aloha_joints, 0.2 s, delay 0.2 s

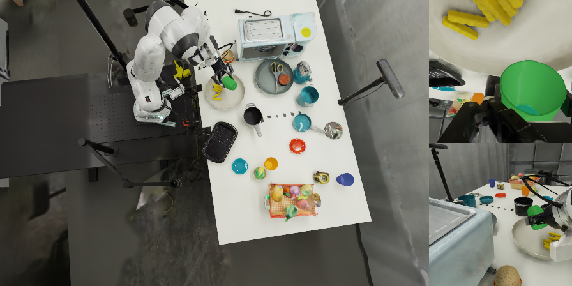R joints 15 22 19 -142 -82 121 157, 427 104 101, 44 -63 -64, 80 60 -5, 67. Camera 274 -485 1449, 2 17 -99, 99 -12 0
[0.264, 0.392, 0.325, -2.472, -1.428, 2.107, 2.742, 0.76]

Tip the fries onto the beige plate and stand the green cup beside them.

[0.265, 0.399, 0.324, -2.464, -1.432, 2.104, 2.743, 0.31]
